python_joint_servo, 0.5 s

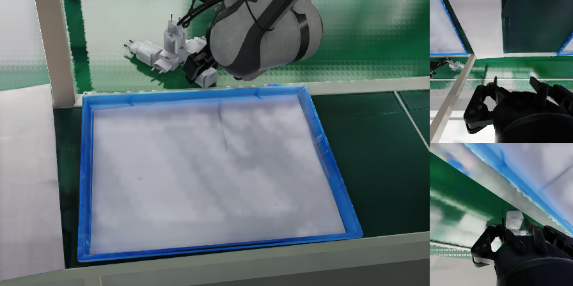R joints 5 37 14 -124 -7 184 -16, 602 -135 15, 33 26 -91, -60 80 1, 58. L joints 1 -64 7 -161 3 127 5, 352 435 404, 50 0 -87, 1 100 0, 88. Camera -241 30 706, 67 -17 -72, -16 -98 8
right.servo_j([0.087, 0.652, 0.251, -2.157, -0.118, 3.208, -0.279])
right.gripper.move(0.058)
left.servo_j([0.026, -1.112, 0.127, -2.803, 0.051, 2.217, 0.086])
left.gripper.move(0.088)

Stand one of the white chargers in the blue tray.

right.servo_j([0.112, 0.653, 0.227, -2.152, -0.115, 3.208, -0.277])
right.gripper.move(0.018)
